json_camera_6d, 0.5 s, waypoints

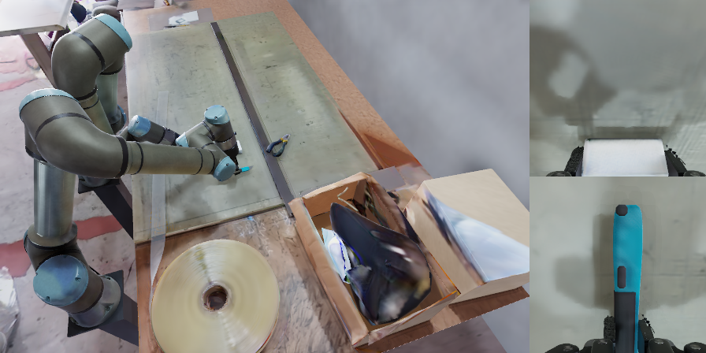R -118 -27 1226, 14 56 82, -30 -76 58, 19. L -269 -95 1298, 63 29 72, -31 -76 57, 61. Camera 998, 0 -60 -80
{"right": {"position": [-0.118, -0.027, 1.226], "rotation": [-0.944, 0.322, -0.065, -0.300, -0.761, 0.576], "gripper": 0.019}, "left": {"position": [-0.269, -0.095, 1.298], "rotation": [-0.712, 0.581, 0.393, -0.306, -0.762, 0.571], "gripper": 0.061}}

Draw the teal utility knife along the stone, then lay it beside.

{"right": {"position": [-0.119, -0.023, 1.227], "rotation": [-0.944, 0.322, -0.067, -0.300, -0.761, 0.576], "gripper": 0.000}, "left": {"position": [-0.269, -0.095, 1.298], "rotation": [-0.711, 0.582, 0.394, -0.306, -0.761, 0.572], "gripper": 0.088}}
